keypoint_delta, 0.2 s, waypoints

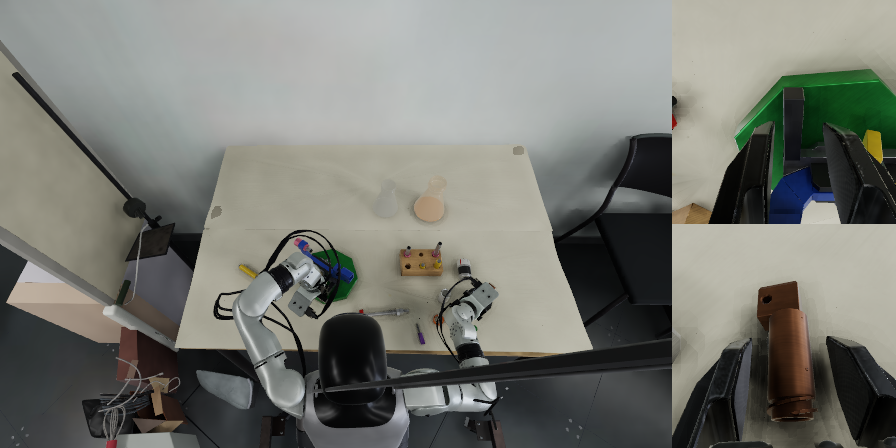R 412 1041 392, 68 49 54, 60 5 -80, 42. L -73 984 383, 8 99 13, -79 -2 61, 27. Camera 1053, -2 85 53, 100 3 0

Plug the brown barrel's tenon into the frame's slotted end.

R502503503497500504503500496 L500500500496500503503500497
